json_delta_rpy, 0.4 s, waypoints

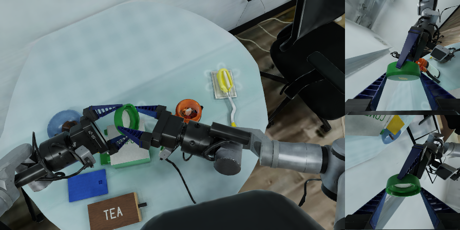R 413 70 250, 49 87 -6, -76 45 46, 86. L 413 74 244, 18 -98 12, -60 -21 -78, 86. Camera 148 7 867, 37 -9 -92, -23 -97 0

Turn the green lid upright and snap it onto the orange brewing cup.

{"right": {"position": {"x": -0.3, "y": 0.0, "z": 0.0}, "rotation": {"roll": 0.0, "pitch": 0.0, "yaw": 0.1}, "grip": 1.00}, "left": {"rotation": {"roll": 0.3, "pitch": -0.4, "yaw": 0.0}, "grip": 0.70}}
